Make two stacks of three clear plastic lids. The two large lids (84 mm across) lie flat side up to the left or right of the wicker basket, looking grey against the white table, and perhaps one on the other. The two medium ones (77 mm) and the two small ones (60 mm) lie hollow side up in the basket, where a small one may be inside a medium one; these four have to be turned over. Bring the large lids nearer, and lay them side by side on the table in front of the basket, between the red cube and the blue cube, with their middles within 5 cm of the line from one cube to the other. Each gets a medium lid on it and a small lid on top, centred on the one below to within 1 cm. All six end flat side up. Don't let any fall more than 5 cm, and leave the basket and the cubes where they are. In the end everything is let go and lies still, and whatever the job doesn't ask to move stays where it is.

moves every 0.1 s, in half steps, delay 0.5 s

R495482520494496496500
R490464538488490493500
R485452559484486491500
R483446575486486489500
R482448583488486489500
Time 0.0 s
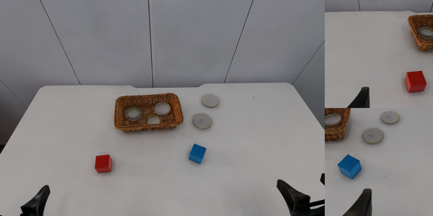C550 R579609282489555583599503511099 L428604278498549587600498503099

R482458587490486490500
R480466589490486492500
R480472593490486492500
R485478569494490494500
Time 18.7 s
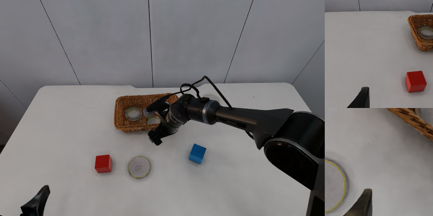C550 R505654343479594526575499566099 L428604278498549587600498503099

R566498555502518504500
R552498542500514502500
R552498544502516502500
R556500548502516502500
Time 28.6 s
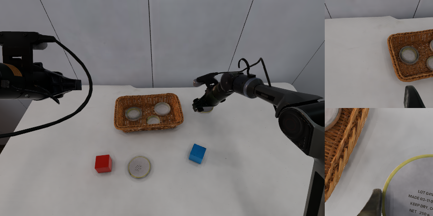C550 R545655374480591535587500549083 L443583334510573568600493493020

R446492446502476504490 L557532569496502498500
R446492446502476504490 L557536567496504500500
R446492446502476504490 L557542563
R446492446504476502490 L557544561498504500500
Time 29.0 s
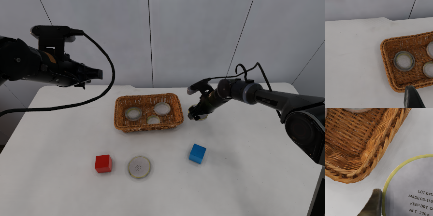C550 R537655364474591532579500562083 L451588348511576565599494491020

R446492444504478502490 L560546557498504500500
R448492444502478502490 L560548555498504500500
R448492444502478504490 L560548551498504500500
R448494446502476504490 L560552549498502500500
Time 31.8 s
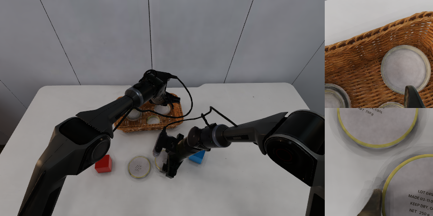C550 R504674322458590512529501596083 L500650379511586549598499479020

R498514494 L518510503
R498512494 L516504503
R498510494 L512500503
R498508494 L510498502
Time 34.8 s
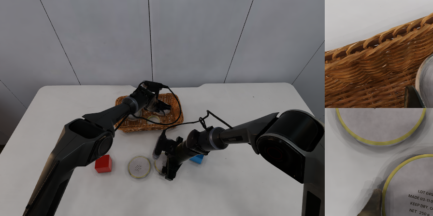C550 R504677321458590511529502596083 L493670387513585551598498478020

L492522496
L490522494
L490522494494498502500
L490522492494498504500
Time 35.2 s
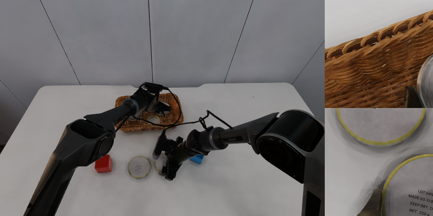C550 R504677321458590511529502596083 L493671387513585551597498478020

L490522492494498504500
L488522491494498504500
L490520492494498504500
L490520492494500504500
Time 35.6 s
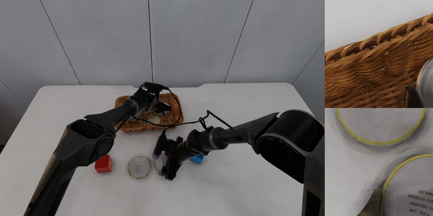C550 R504677321458590511529502596083 L494671388513584552597498478020

L490518492
L490518492
L494516490
L496514492
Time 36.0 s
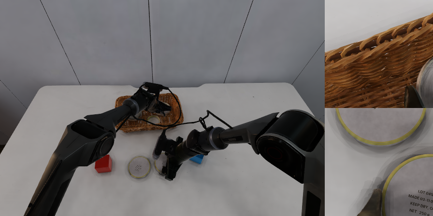C550 R504677321458590511529502596083 L494671388513584552598498478020

L496514492
L496500492498500500500
L496488492
L496490492
L496492492
R500500500502500498518 L498492494500500500479
R500500500500500498518 L498492494500500500479
R500500500500500500512 L498492496500500500492
L496494496
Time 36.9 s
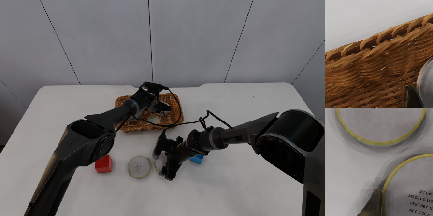C550 R504677321458590511529502596083 L493671388513585552598498478020

L498494496
L500494498
L500494500
R502488500 L500476502
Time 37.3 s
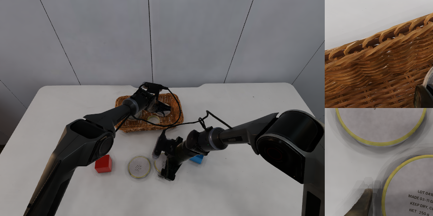C550 R504677321459590511530502595099 L493671387513585552598498478003

R502476500 L500458500
R502454500498502502500 L500422500
R500434502 L504388504
R504416504494508510500 L510360492501498480498
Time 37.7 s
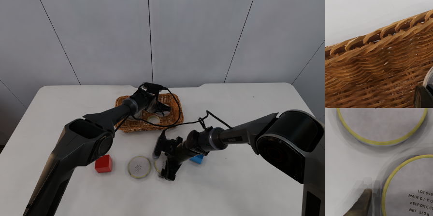C550 R504677321459590511528501596099 L493671387513585551598498478002

R507404512489514516500 L519340483497494466498
R509402514485518521500 L525346469494492454498
R511404517485520523500 L522362461490490452498
R507406514485520527500 L520380457490490450498
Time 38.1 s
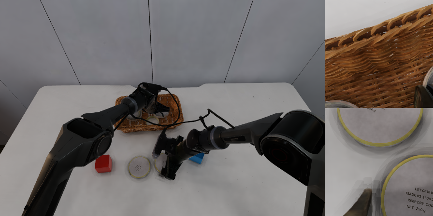C550 R504673321459590511530502595099 L490669383509588546598501479002

R503406514485520529500 L520388455490490450498
R501406514487518531500 L520390457490490450498
R501404514489516534500 L520388457490490452498
R501400512492514536500 L520388457490490452498
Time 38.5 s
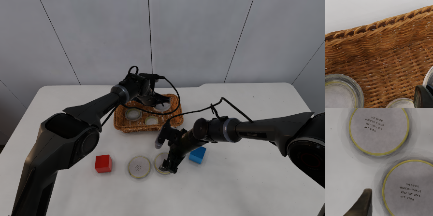C550 R506659322452587508536511593099 L493650376523589539597482484002

R499398512494512536500 L520388457490490452498
R502396510496510536500 L518388457490488452498
R504396508496508536500 L518388457490488452498
R504392508498508538500 L516390457490488452498
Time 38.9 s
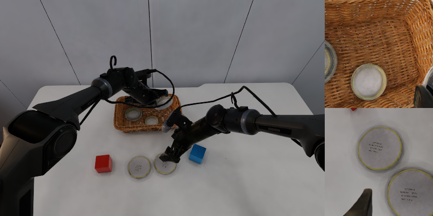C550 R507646324440580508544525586099 L495640366543586529590457495002

R506388506500506538500 L516390455490488452498
R508386506502506538500 L514390455490488452498
R508384504504504538500 L514390455490488452498
R510382502508504538500 L514392453490488454498
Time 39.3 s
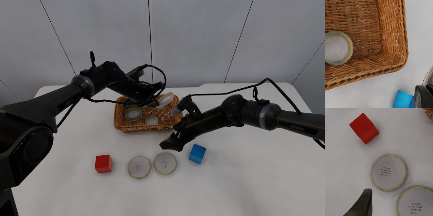C550 R507632327427568510545536581099 L497628355560577522577437507002

R512378503510504538500 L514392453488488453498
R516378501512504539500 L512392452488488453498
R518378497514502539500 L510392452488488451498
R520384495516502535500 L510392450488488451498
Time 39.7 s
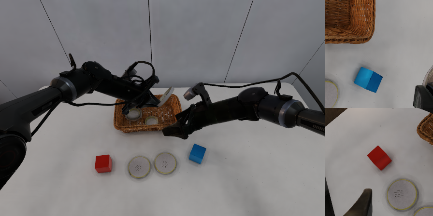C550 R508616328416553514542546578099 L499616346576562519559422521002

R520390491517500533500 L510392450490488454498
R521402489515500529500 L508398456492488458498
R519410489515500527500 L506406460492490460498
R517422489513500523500 L505418468493490466498
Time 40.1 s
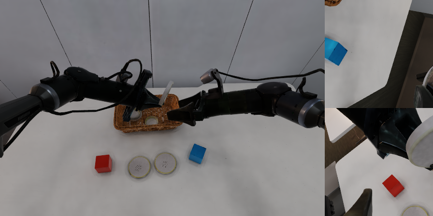C550 R511599330408534520536550579099 L501604336588545517537414535002

R515432489513500519500 L505426472495492472498
R510452490509498512500 L505442484501494482498
R504466492508498508500 L504454492505496488498
R502476492506498504500 L502464498506498492498
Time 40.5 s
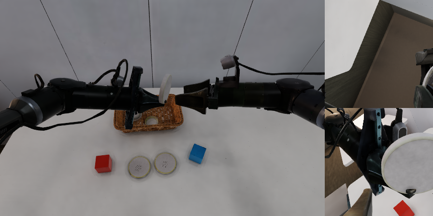C550 R514585329405519523530550581099 L503593327594526519515412546002

R502478494506498504500 L502466500508498494498
R502480494506498504500 L502466500508500496498
R500480494506498504500 L502466500508500496498
R500482496506498502500 L502470502508500496498
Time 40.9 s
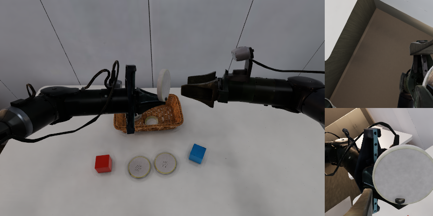C550 R515579329404512524527550583099 L503588324596518522504414551002

R500488496 L502476502506500498498
R500494498 L502486502
L502494502
L500500502
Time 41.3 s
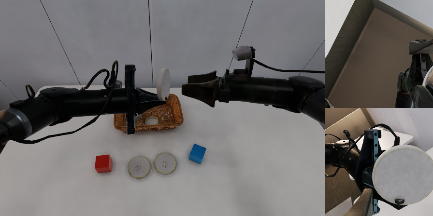C550 R515578328404511524526549583099 L503587324596517522503414550002

hold
hold
R480496497498502498500
R462492494498504496500
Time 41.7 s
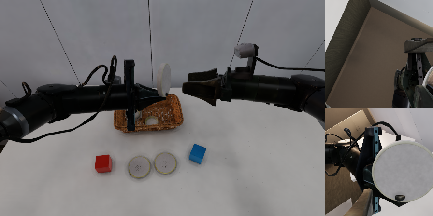C550 R515577328403509524525548584099 L504584324596515522503412548002

R454490494498506496500
R460492494498506496500
R468500503498506496500
R474504507
R476506509
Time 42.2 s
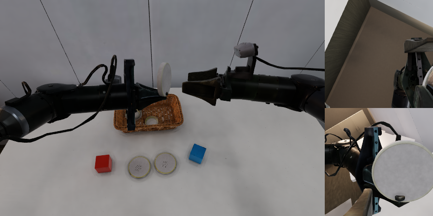C550 R513576328403510524526547584099 L504584324596515522502412548002

R479508511
R481512513
R479514513
R479514513
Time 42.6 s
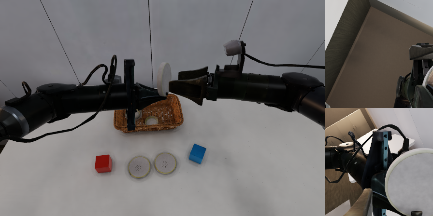C550 R508574327404511526528546584099 L504584324596515522502412548002

R479512511
R485512511
R490512510
R494512508
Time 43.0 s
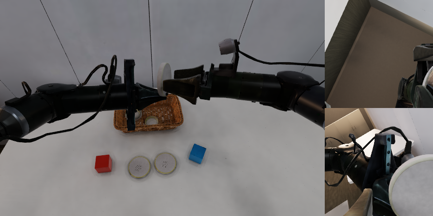C550 R505574327404511526528546584099 L504584324596515522503412548002

R494512508
R494512508
R494512508
R496510506
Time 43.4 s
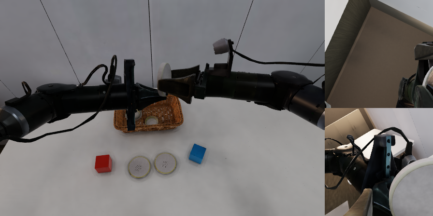C550 R503574328404511526528546584099 L504584324596515522503412548002

R498504504
hold
hold
hold
R500500500498498502468
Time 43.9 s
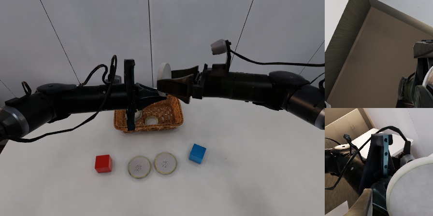C550 R503575328404512527529547583099 L504584324596515522503412548002

R500500500498498502468
R500500498500500500481
R502500498500500500492
R502500500500500500492
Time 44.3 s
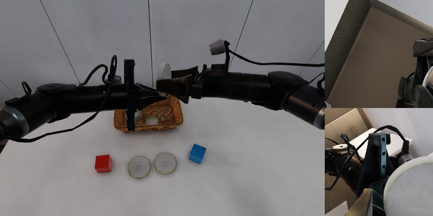C550 R502575329404512527529547583099 L504584324596515522503412548002

R502500500500500500492
hold
hold
hold
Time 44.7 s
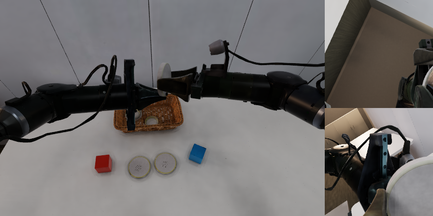C550 R502575329404512526529547583076 L504584324596515522503412548002

hold
L500498498500500500514
L500498498500500500513
L500498498500500500509
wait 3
L482510507502502504500
L463522516502504508500
R512512495498498496490 L469546521505510520500
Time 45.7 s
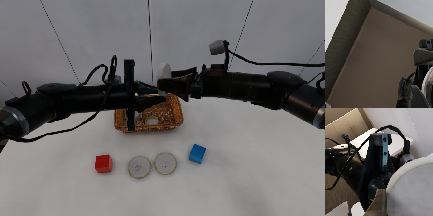C550 R502575329404512526529547583076 L504584324596515522503412548014

R523522489496494490490 L483570523507518532500
R513550485495488480490 L497586522510522538500
R497574480495484470490 L501590520510522540500
R491566484497486472490 L501568514507516530500
R485576487495486470490 L499564514509516530495
R479580487495482468490 L499568518511518530495
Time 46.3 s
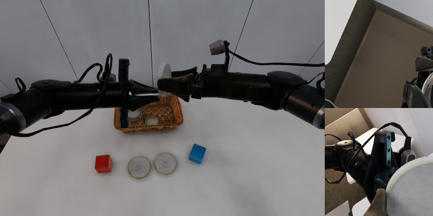C550 R503576328404513525528548583076 L499588328595523520512412545014

R481570487497484472490 L499562518509514528500
R483574487497482470490 L495570522509514530500
R483580487497482468490 L493574528511516532500
R486568489499484472490 L493564526509512528500
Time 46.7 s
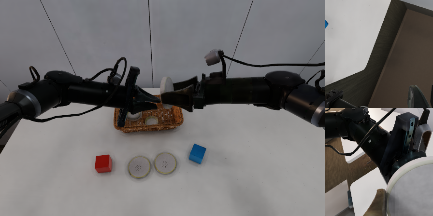C550 R504586326405527518529546584076 L498600331591541512533414538012

R491576488499484468490 L489568530511514530500
R493580488499482466490 L487572531513514535500
R492568490501486472490 L489562530511512528500
R496572490501484468490 L485566533513512531500
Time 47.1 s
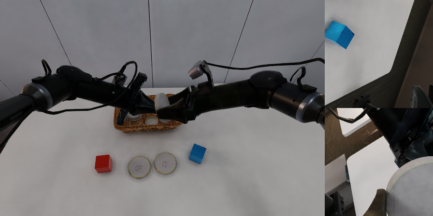C550 R501598323410543508528544585076 L497609334584554507550419530009

R498578490503482466490 L480570539515514533500
R500564494503486472490 L485558533513512527500
R504572494503484468490 L480564537513514531500
R506578494506482464490 L476568543516516535500
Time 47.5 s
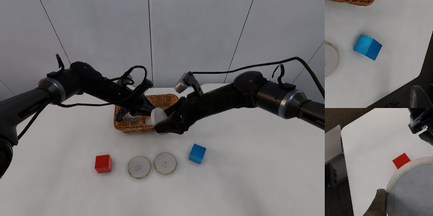C550 R500611321418557499527541587076 L495619338574568504566427520009

R504560496505486472490 L480554535513512529500
R508566498505486468490 L478558539515512529500
R510572500507484466490 L474562547517514533500
R508556502507486472490 L480550539515512527500
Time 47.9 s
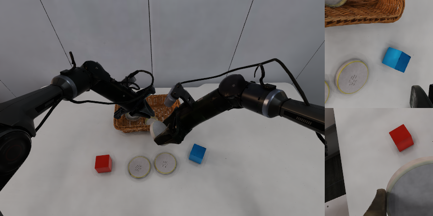C550 R500621319428569492526536590076 L492628343563578504577437511009

R512562503507484468490 L476554543515514529500
R514566505509482466490 L474556549519514533500
R510552504509486472490 L480544541515512525500
R514556507511484470490 L478546545517514529500
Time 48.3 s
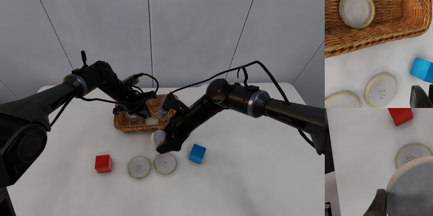C550 R502632318442581488523530593076 L488636349549587506587451500009

R516560511513482467490 L474548553519516533500
R512546511511486474490 L480538543515512527500
R513548513513486473490 L480538543515512527500
R513546517513484473490 L482534543515512523500
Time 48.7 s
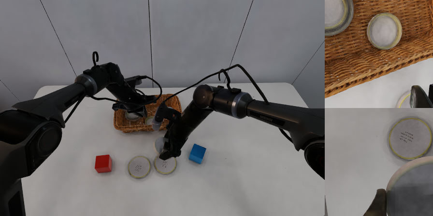C550 R504642318458590486519524595076 L483644356535593510594466490009

R509542516513484477490 L484530541515510521500
R511538517513486477490 L486528535513510519500
R509532516513488479490 L489522532511508517500
R505528516513488481490 L493518528511508515500
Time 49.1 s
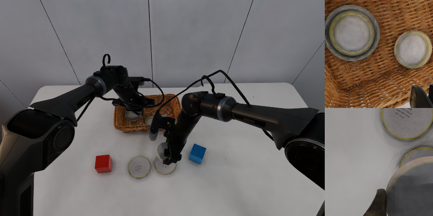C550 R506650318473595487515517597076 L479650363522596515596481480009

R505524514513488485490 L495516524509506512500
R502518510508492490490 L497514516508504508500
R501514512508492490490 L502512510504502504500
R499514514510492490490 L504508508
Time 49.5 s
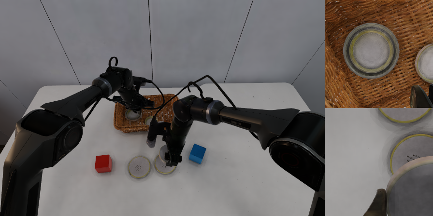C550 R509657320486599491508510599076 L476653368512597520596493475009

R499516514511492488490 L504508504
R501518514511492488490 L504508502
R499512512508492492490 L502508502
R498506508506494496490 L502508502
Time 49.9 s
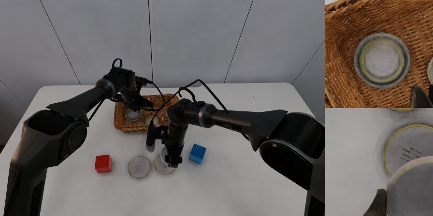C550 R510660321494600494504506600076 L475654371508597523596499472009

R496502508504496498490 L502506502
R496500506
R496500506
R496502504
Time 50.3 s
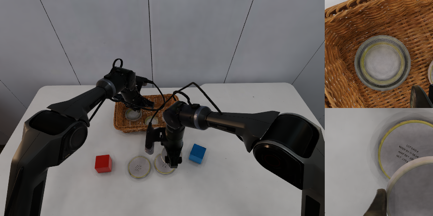C550 R511662323500600497501503600076 L475655371508597523596499471009

R496502504
R498500504
hold
hold
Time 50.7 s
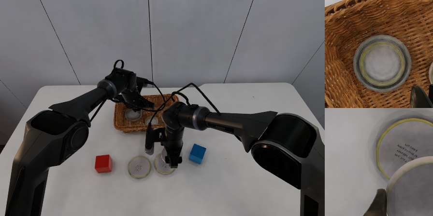C550 R511662323500600498501502600076 L475656371508597524596499471009

hold
hold
L481518515
L463536532
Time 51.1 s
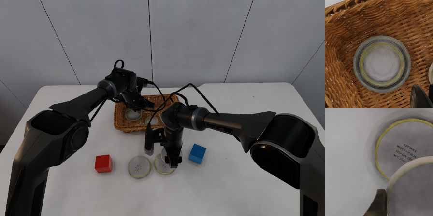C550 R510663323501600499499501600076 L475655371508597524596499471009

L467534529
L452540536
L452542540
L465532532
L477532517
L492534506
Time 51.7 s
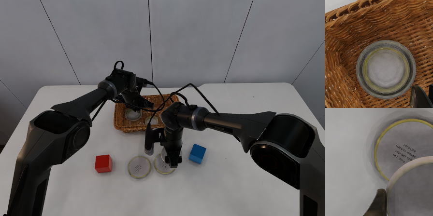C550 R510663323501600499499501600076 L472659375507597524596500471009

L500528502
L502526500
L498518496
L496514494
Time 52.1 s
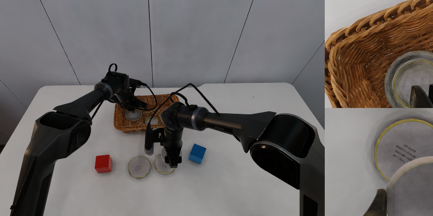C550 R510663323501600499499501600076 L466666380506597524596500472009

L490510496
L484508497
L480508497
L474508499
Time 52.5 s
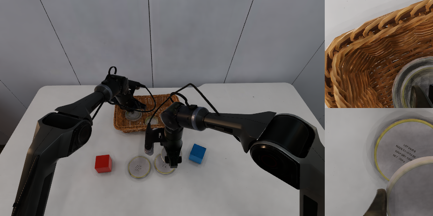C550 R510663323501600499499501600076 L466669381507597525596500472009

L480508497
L486508495
L494496492
L498484492
